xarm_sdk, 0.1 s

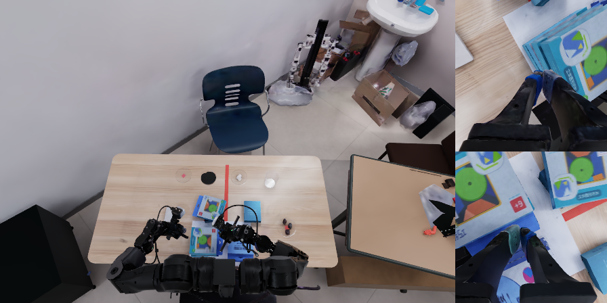R 207 40 136, 23 51 -83, 89 -45 -3, 0. L 213 206 132, 17 -44 -88, -47 -82 32, 0. Camera -87 3 1370, 50 1 -86, 1 -100 0
right.set_servo_cartesian([207.5, 40.2, 136.0, -178.0, -34.3, 62.2])
right.set_gripper_position(0)
left.set_servo_cartesian([213.2, 205.9, 131.8, 160.3, -20.4, -22.7])
left.set_gripper_position(0)

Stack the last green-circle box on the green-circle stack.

right.set_servo_cartesian([252.5, 33.0, 129.3, -176.3, -36.1, 52.2])
left.set_servo_cartesian([274.9, 200.3, 127.4, 162.1, -22.9, -25.8])
